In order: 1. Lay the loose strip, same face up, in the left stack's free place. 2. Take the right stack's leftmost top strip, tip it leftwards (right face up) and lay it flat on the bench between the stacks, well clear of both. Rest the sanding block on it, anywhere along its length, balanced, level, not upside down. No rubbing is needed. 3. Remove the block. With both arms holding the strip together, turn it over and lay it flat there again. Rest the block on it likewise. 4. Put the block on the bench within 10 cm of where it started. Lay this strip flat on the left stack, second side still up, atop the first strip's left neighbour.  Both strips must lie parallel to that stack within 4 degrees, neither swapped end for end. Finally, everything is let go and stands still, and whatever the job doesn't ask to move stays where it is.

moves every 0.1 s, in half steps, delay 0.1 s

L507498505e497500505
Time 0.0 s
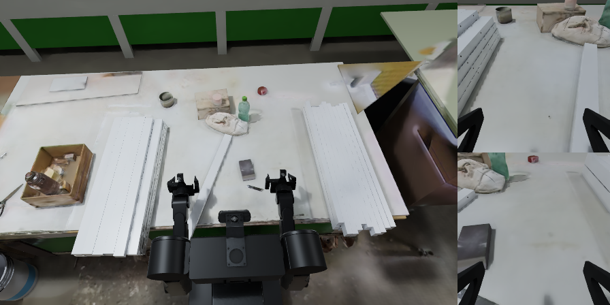C557 R560788405499540592600499502099e573796289 L444785401496536593600500504099e438796284

L524490515501506496500e491498520
L554480528503516492500e480496539
L572466544503522490500e465492563
L589466551500528490500e456486584
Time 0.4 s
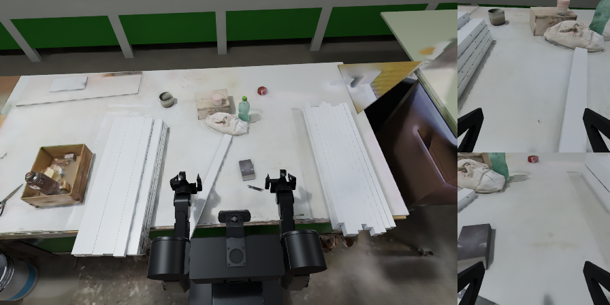C557 R560788405499540592600499502099e573796289 L450782404503535594600495499099e435796289

L603470548499532492500e450478595
L610478541492534494500e446468601
L611490530484536498500e443458609
L605502521480536503500e443446612
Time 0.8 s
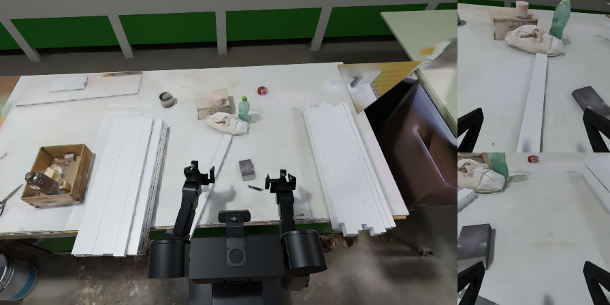C557 R560788405499540592600499502099e573796289 L471776412526538589596485478099e426791307

L591520510476532510500e441436608
L568542501471528516500e442426603
L543556494468524521500e445418596
L510570490466516527500e447412585
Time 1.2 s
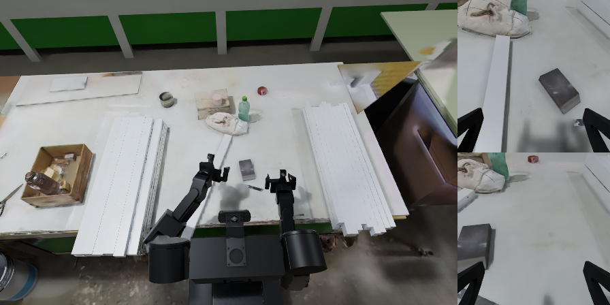C557 R560788405499540592600499502099e573796289 L488779413541551575591482462099e416780326

L480574486464510531500e453412574
L454576485464504533500e456412562
L435568488467498533500e461416551
L423562487470494532500e466422542
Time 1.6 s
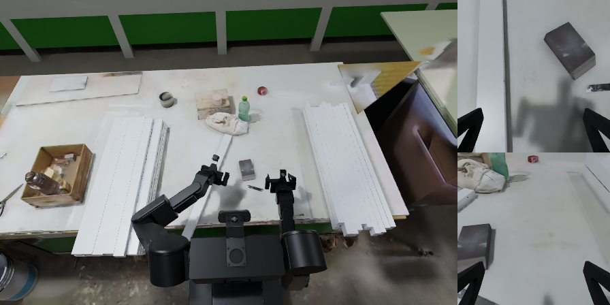C557 R560788405499540592600499502099e573796289 L485795409533578552591488460099e406762342

L418550491475490529500e473432532
L424538490478490524500e477444523
L439526493485492518500e482458515
L461516497491496513500e491474509
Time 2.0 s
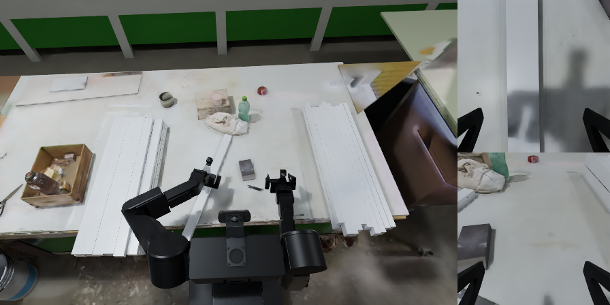C557 R560788405499540592600499502099e573796289 L473803406518590540594496467099e401750348

L481508499495498507500e497488505
L490504500
L493502500
L492500501
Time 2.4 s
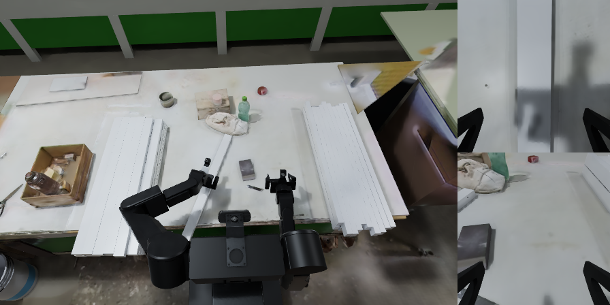C557 R560788405499540592600499502099e573796289 L469805406513592537595500468099e400747349

L492500501
L492500501
L494502501
hold
hold
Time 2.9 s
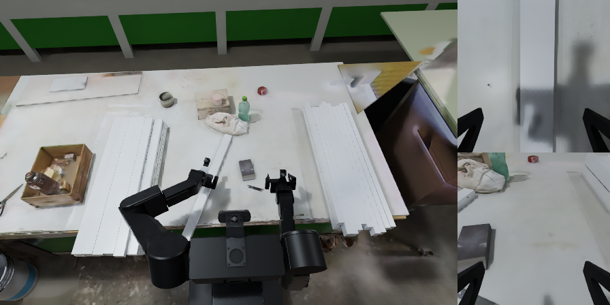C557 R560788405499540592600499502099e573796289 L468805406512592536595500469099e400747349

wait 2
L500518493500500500491
L500534486500500500491
L498558474499500502479
L499578460497502500484
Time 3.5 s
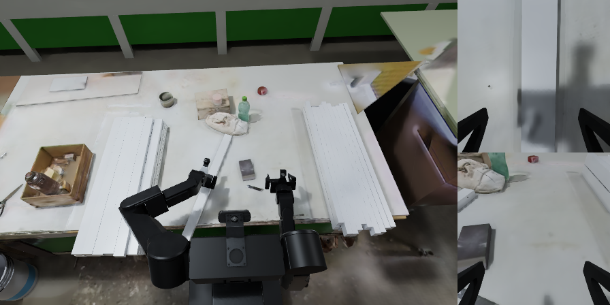C557 R560788405499540592600499502099e573796289 L468806406512592538595500469090e400747349

L500558468496502499492
L498534482
L500524493
L499516494500500500493
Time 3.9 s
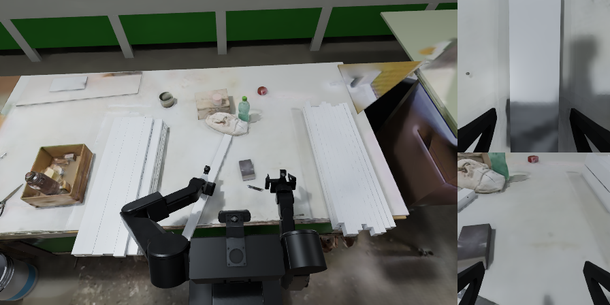C557 R560788405499540592600499502099e573796289 L467817401512593536595500468073e400752346

L501512491499500502493
L506508492
L506508495
L506506495
